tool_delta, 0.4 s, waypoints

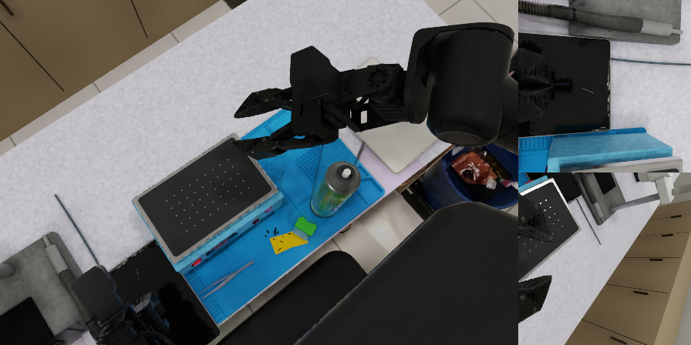R -33 649 267, -81 58 5, 6 0 100, 43. L -221 861 1, -21 94 28, 80 0 60, 1. Camera 939, 0 96 29, 100 0 0

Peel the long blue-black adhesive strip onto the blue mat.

R500500500500500500501 L494509488490505534499
